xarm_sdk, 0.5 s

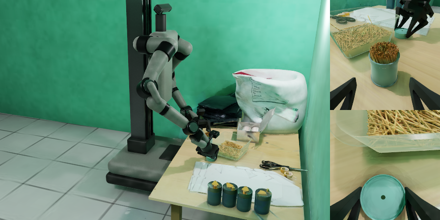R 385 -199 16, 18 55 -82, 95 -31 0, 54. L 295 27 50, 59 -78 -20, -80 -60 0, 67. Base. Camera 688 -1746 848, -32 88 -34, 94 34 0
right.set_servo_cartesian([385.2, -198.6, 16.3, -179.7, -35.3, 71.9])
right.set_gripper_position(509)
left.set_servo_cartesian([295.0, 27.2, 49.5, -179.2, -78.3, -54.0])
left.set_gripper_position(629)
base.move(0.0, 0.0, 0.0)

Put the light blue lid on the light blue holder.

right.set_servo_cartesian([364.5, -190.5, 44.6, -180.8, -37.9, 73.8])
right.set_gripper_position(468)
left.set_servo_cartesian([295.0, 27.2, 49.4, -179.2, -78.2, -54.0])
left.set_gripper_position(641)
